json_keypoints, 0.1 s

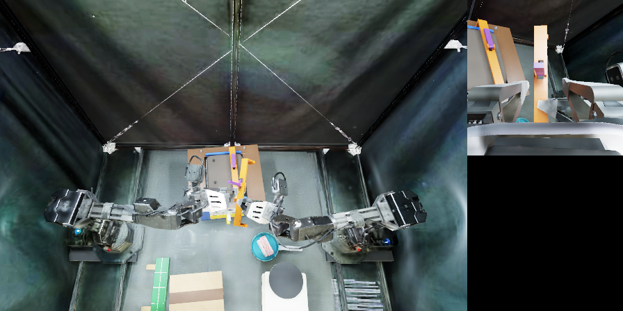R 55 -24 344, 56 64 -52, -8 67 74, 6. L 76 13 395, 57 -65 -51, -25 -72 64, 42. Camera -223 18 1238, 45 -2 -90, 0 -100 2
{"right": {"points": [-12.2, -101.6, 407.0, 56.1, -33.0, 334.8, 54.0, -15.7, 353.9]}, "left": {"points": [7.1, 90.1, 456.1, 67.9, -9.8, 415.2, 83.2, 35.0, 375.5]}}

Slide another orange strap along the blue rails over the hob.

{"right": {"points": [-12.9, -102.1, 417.5, 55.1, -29.1, 350.1, 53.3, -16.2, 365.2]}, "left": {"points": [16.3, 81.0, 436.2, 76.9, -19.8, 397.2, 92.8, 24.3, 356.9]}}
